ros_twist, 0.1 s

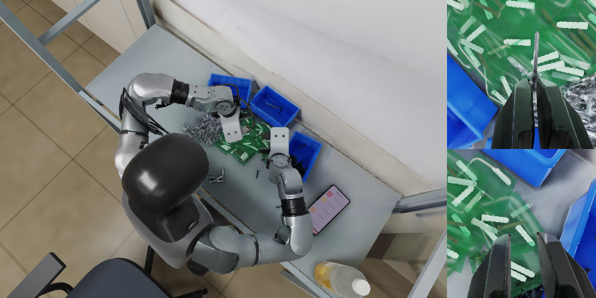R 346 -70 61, 58 36 -73, 61 -79 9, 16. L 312 64 71, 15 -23 -96, -74 62 -27, 4. Camera 30 -128 881, 23 20 -95, 67 -74 0

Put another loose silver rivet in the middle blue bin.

right_twist: {linear: {x: -0.117, y: -0.047, z: -0.034}, angular: {x: 0.06, y: 0.09, z: -0.03}}
right_gripper: {position: 0.017}
left_twist: {linear: {x: 0.135, y: -0.004, z: -0.004}, angular: {x: -0.09, y: -0.34, z: 0.35}}
left_gripper: {position: 0.000}
